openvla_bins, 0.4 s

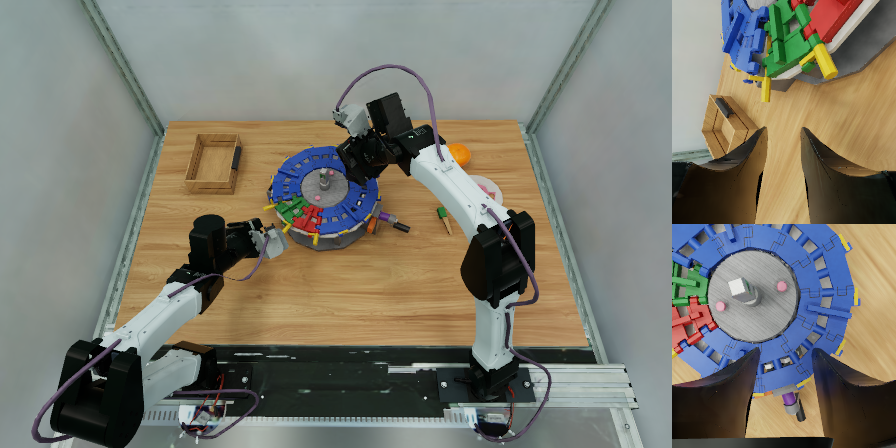R 48 -126 939, -52 -2 85, 64 -67 37, 50. L -187 5 950, 50 -45 74, 34 89 31, 31. Camera 941, -2 -50 -86

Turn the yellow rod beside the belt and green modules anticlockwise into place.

128 128 128 128 128 128 145 125 130 140 151 127 143 91
